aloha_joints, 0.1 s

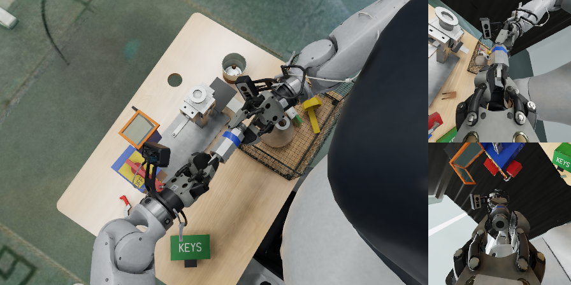R joints -34 -16 -13 -117 92 -17 28, 274 -80 334, 36 93 -13, -70 17 -70, 44. L joints 37 -39 -13 -101 -9 -38 -32, 284 10 351, -19 -94 -28, -71 -7 70, 8. Camera 220 101 1107, 11 -17 -98, -84 -54 0
[0.643, -0.682, -0.223, -1.755, -0.155, -0.657, -0.561, 0.07, -0.598, -0.281, -0.234, -2.040, 1.612, -0.291, 0.481, 0.36]

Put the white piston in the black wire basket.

[0.638, -0.640, -0.224, -1.761, -0.173, -0.683, -0.572, 0.00, -0.601, -0.247, -0.237, -2.020, 1.617, -0.290, 0.525, 0.00]
